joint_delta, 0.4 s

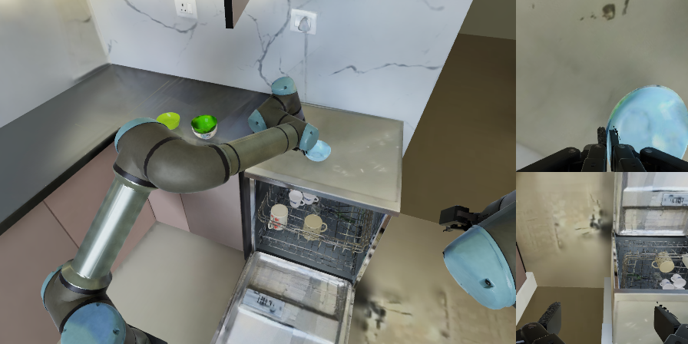R joints 45 -128 110 -96 -71 -40, 374 -367 -275, 50 -3 -87, 1 100 -3, 88. L joints 67 -45 58 -121 -100 117, 825 55 -545, 22 -27 -94, 59 -73 35, 5. Camera -83 -106 199, 68 26 -69, 36 -93 0

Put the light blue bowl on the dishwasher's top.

L429522491494482544495
